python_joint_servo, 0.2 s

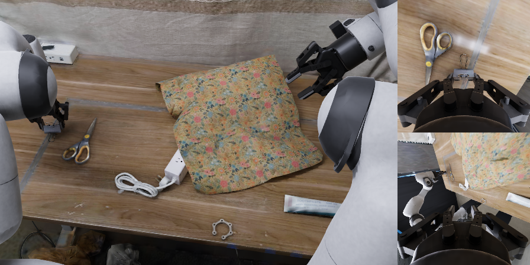R joints -22 19 5 -92 39 77 -63, 547 -242 353, -28 74 -61, -14 -66 -73, 45. L joints 7 35 14 -107 -8 142 144, 602 482 52, 0 5 -100, -28 96 5, 48. Camera -157 -96 953, 66 9 -75, 13 -99 0
right.servo_j([-0.381, 0.328, 0.093, -1.609, 0.672, 1.345, -1.100])
right.gripper.move(0.045)
left.servo_j([0.126, 0.618, 0.241, -1.861, -0.148, 2.478, 2.516])
left.gripper.move(0.048)

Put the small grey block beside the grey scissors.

left.servo_j([0.188, 0.679, 0.196, -1.772, -0.184, 2.427, 2.577])
left.gripper.move(0.008)
